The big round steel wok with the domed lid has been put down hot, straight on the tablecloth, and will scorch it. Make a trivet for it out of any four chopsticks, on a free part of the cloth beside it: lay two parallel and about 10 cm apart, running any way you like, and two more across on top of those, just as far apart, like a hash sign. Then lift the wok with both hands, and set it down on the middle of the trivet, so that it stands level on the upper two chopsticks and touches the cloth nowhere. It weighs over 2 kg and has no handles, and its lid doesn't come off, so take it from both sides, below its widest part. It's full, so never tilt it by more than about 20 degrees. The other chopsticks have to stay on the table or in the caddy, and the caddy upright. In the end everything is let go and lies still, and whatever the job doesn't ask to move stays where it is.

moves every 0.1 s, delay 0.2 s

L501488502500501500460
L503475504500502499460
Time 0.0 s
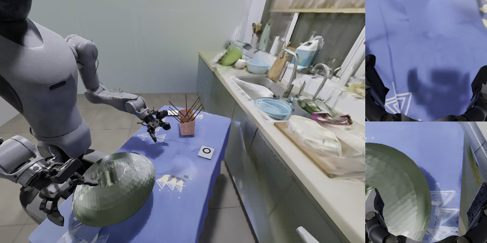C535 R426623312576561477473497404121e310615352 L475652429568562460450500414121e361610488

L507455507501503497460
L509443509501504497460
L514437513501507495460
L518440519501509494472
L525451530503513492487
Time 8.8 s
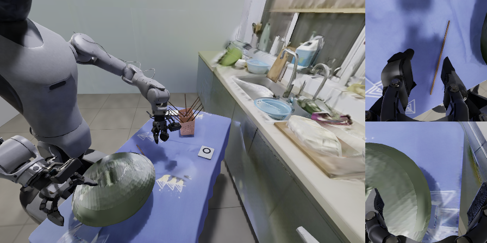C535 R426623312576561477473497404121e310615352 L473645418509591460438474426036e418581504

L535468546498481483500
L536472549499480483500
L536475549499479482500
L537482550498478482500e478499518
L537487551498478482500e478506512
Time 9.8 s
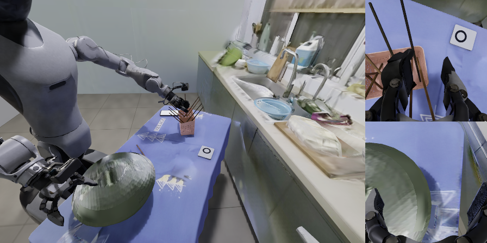C535 R426623312576561477473497404121e310615352 L512626465582557491495491401036e401579523

L503503506e496508496
Le498505497
hold
hold
hold
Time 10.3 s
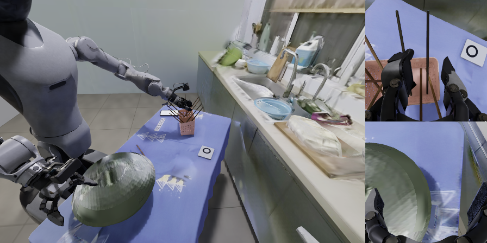C535 R426623312576561477473497404121e310615352 L514627469585553495501490401036e400583521

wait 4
L505502500
L510505500
L517509499
L521512499
L523513499
L523513498
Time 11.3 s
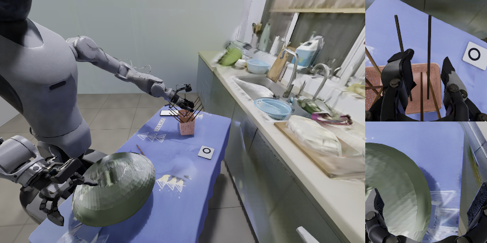C535 R426623312576561477473497404121e310615352 L520631470584554495501490401036e402585517

L520511498
L516509498
L509504499500500500464
L503501499500500500464
L501499499500500500476
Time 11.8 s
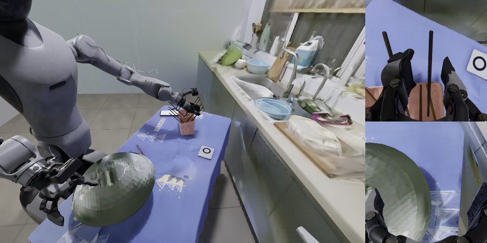C535 R426623312576561477473497404121e310615352 L529636469584554495501490401025e407587511

L501499499
L505490500
L508481501
L507483501
L503492500
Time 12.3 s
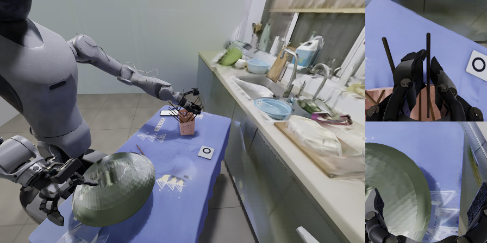C535 R426623312576561477473497404121e310615352 L530633469584554495501490401004e408587511

hold
hold
L504489501
L509480501
L517463502
L520454503
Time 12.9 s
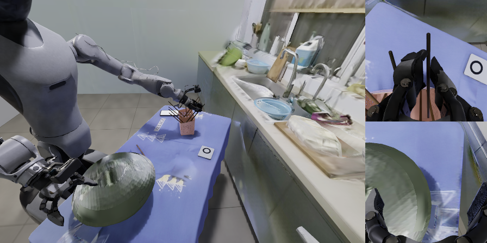C535 R426623312576561477473497404121e310615352 L532628470584554495501490401004e411584511

L523448504
L522448504
L518458494502502501497
L515466485503504502497
L504490463505508506497
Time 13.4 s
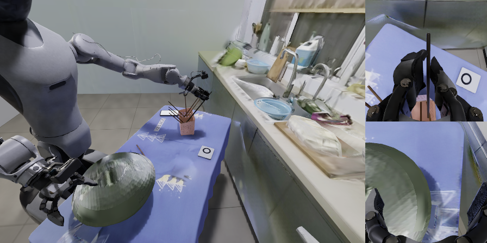C535 R426623312576561477473497404121e310615352 L542606470583555495501491400004e419577509

L495508447506512510497
L484523439507515513497
L480526444508515513497e513502471
L475531448509516513497e510504472
L471534450508516513497
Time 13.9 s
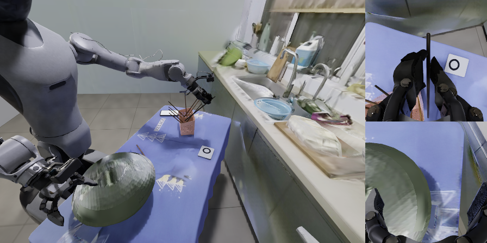C535 R426623312576561477473497404121e310615352 L538610447570570487481501402004e427573499

L467536457509516513497
L464537461509515514497
L461540466509515513497
L459541469508515513497
L456544475508514513497
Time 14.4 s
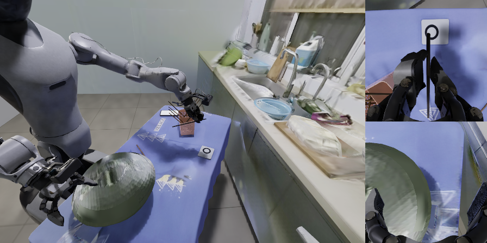C535 R426623312576561477473497404121e310615352 L520629425546587482453507412004e430575487

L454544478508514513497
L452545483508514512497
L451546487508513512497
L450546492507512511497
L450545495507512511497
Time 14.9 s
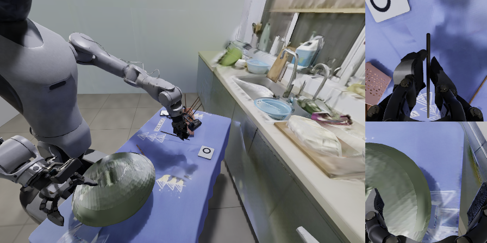C535 R426623312576561477473497404121e310615352 L497651415521597487431505427004e429580480

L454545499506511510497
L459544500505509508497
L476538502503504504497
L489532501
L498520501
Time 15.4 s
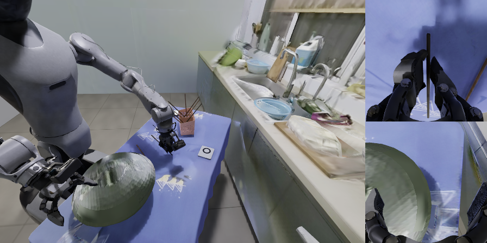C535 R426623312576561477473497404121e310615352 L477672414506600493420500440004e425586476

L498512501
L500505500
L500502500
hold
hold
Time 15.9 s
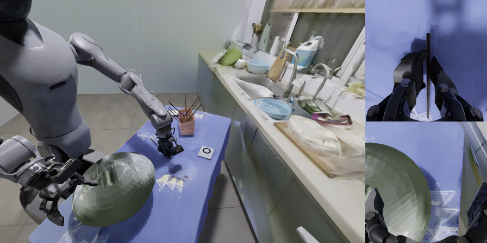C535 R426623312576561477473497404121e310615352 L477678415505600494420500439004e424587473

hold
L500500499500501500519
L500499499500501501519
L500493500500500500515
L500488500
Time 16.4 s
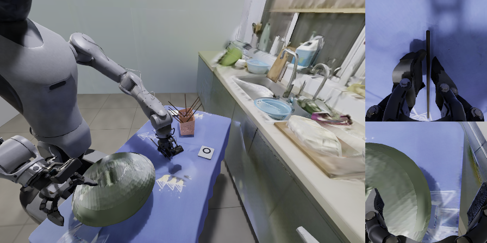C535 R426623312576561477473497404121e310615352 L477678415505600494420500440019e424587474

L492480500498499500515
L485475501496499501515
L464483503492499501510
L446492504489498500500
L433500506488498501500
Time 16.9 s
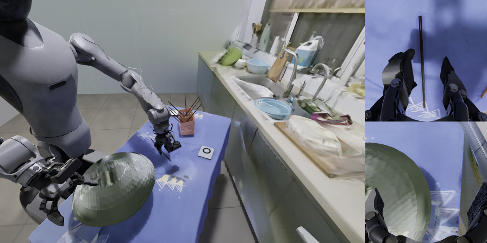C535 R426623312576561477473497404121e310615352 L470669414506599488421497439036e421588484

L433500505487498501500
L433500505487497502500
L432500506488497502500
L445500506491498501500
L458501505493499501500
